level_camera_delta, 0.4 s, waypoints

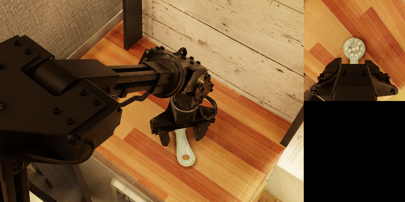R 48 585 309, 2 100 1, 98 -2 19, 42. Camera 611, 0 84 54, 100 0 0

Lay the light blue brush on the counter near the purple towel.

R499513498499501501458
